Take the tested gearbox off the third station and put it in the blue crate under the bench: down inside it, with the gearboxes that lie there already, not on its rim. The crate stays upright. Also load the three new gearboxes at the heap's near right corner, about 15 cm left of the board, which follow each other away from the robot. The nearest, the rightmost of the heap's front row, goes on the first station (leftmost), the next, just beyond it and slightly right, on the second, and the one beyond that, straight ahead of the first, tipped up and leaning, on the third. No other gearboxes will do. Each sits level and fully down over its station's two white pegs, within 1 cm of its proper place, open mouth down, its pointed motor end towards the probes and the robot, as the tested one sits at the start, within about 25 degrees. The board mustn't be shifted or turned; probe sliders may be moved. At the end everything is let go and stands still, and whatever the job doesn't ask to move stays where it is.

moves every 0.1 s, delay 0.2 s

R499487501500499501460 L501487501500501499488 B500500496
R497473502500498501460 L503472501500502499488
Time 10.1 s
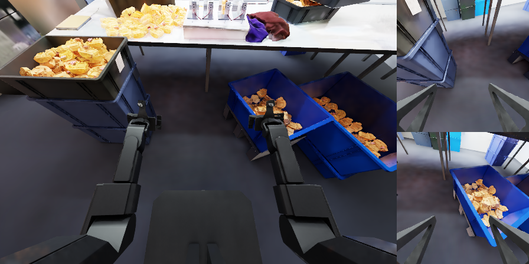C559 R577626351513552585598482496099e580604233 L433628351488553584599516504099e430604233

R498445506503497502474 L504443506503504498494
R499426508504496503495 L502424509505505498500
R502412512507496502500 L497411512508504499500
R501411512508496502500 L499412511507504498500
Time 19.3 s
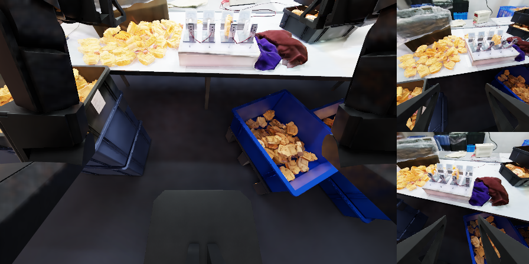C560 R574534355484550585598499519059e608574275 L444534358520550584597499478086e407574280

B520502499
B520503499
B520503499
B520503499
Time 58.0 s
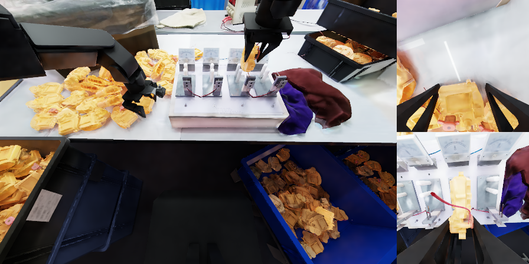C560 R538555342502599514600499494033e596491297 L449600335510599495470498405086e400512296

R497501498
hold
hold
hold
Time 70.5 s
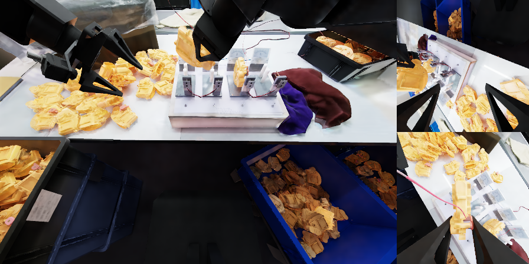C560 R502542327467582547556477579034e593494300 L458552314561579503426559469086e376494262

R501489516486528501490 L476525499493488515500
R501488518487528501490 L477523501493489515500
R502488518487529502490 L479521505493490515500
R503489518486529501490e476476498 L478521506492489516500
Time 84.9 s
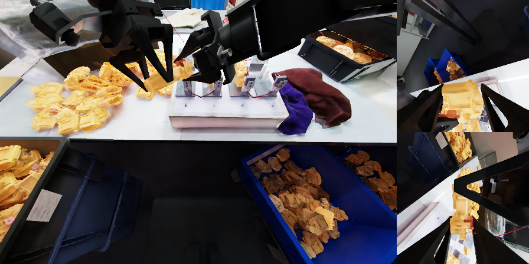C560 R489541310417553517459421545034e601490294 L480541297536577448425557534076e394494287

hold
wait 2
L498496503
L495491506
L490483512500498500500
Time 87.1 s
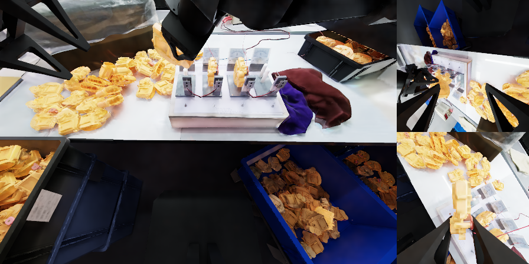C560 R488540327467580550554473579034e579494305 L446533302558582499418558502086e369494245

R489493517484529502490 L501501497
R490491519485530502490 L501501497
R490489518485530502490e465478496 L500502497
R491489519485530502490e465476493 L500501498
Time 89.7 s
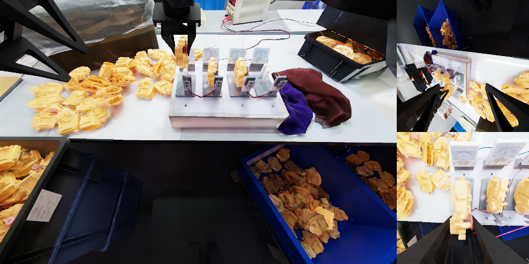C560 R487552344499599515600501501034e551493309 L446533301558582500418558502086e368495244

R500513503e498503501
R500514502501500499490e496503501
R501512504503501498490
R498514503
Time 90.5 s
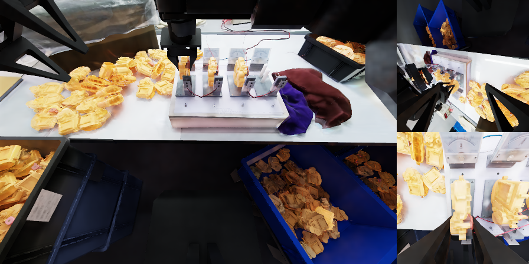C560 R488564345500599516600500501033e551501311 L446533301558582500418558502086e368495244

R498511500
R499505500
hold
hold
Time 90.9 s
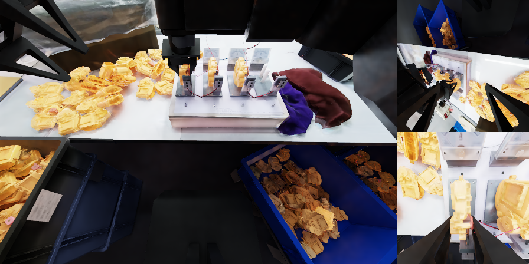C560 R488569345501598518600499501033e550505311 L446533301558582500418558502086e368495244

R498500501
R498500501
hold
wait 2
R499500500500500500523
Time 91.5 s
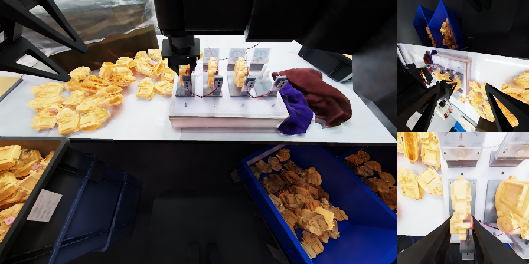C560 R488569345502598518600498501033e550505311 L446533301558582500418558502086e368495244

R499500500500500500523
R499500500500500501518
R498499500
R498499500
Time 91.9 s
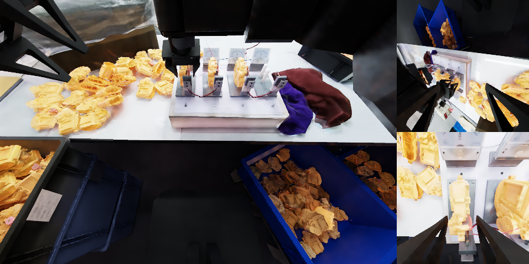C560 R488569345503598519600497501053e550504311 L446533301558582500418558502086e368495244

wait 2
R499492499
R499483499
R500463498
R500444499
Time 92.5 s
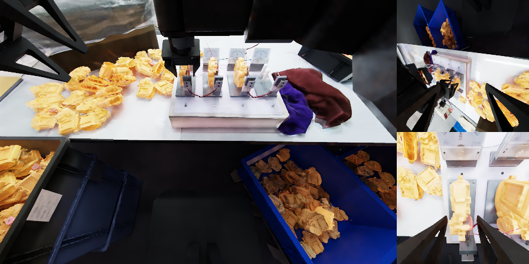C560 R488569345502598518600498501054e550503311 L446533301558582500418558502086e368495244

R516440498502500500500
R534449493500500500500
R554464489497500501500
R563471490497501501500
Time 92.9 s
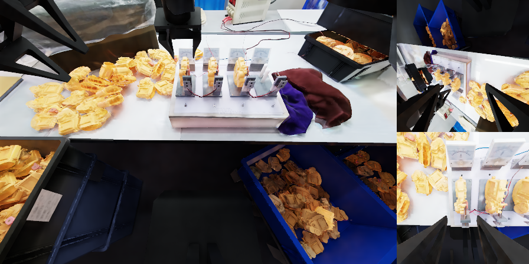C560 R490551343502599517600498500054e553490308 L446533301558582500418558502086e368495244

R563475487497500501500
R560475484497499500500
R550480486497500500500
R540485490
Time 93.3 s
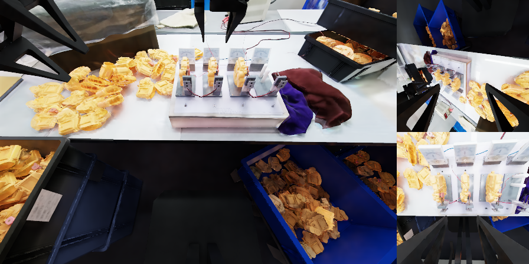C560 R512539339499599511600501499054e574481302 L446533301558582500418558502086e368495244

R520494492
R509499494e505491493
R503500495e500493496
R504498498
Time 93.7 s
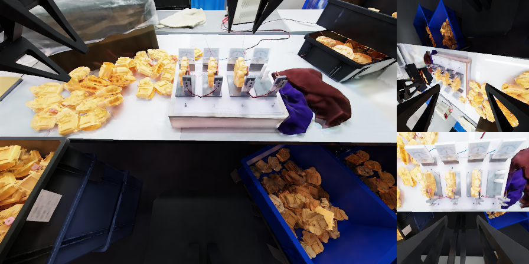C560 R524535336498600509600502498054e586477296 L446533301558582500418558502086e368495244

R503498498
R503498498
R503499498
R502500499
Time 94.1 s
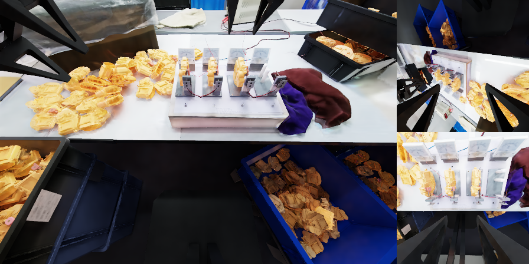C560 R524535336499600509600501498054e585476295 L446533301558582500418558502086e368495244

R502501499
hold
hold
hold
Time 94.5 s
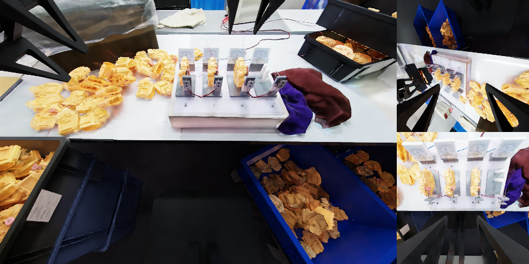C560 R524534335499600509600501499054e585475295 L446533301558582500418558502086e368495244

hold
hold
hold
hold
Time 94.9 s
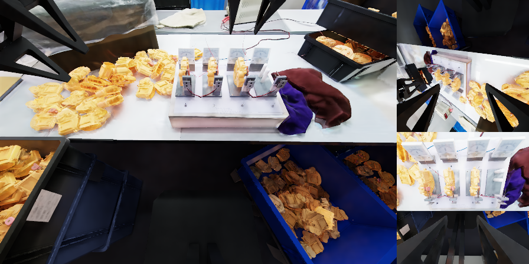C560 R525534335499600509600501498054e586475295 L446533301558582500418558502086e368495244

hold
hold
hold
hold
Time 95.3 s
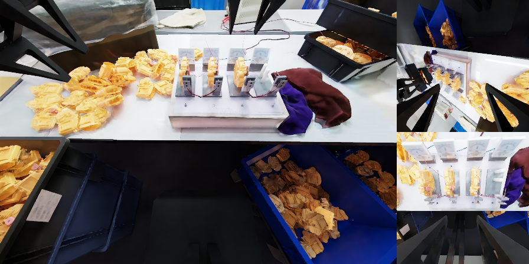C560 R525534335499600509600501498055e586475295 L446533301558582500418558502086e368495244

hold
hold
hold
hold
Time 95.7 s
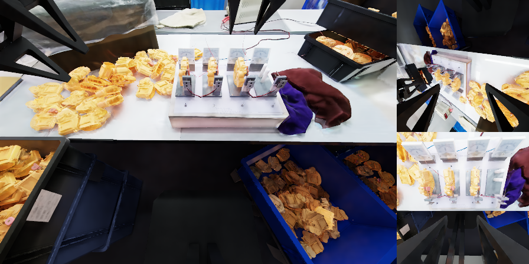C560 R525534335499600509600501498055e586475295 L446533301558582500418558502086e368495244

done
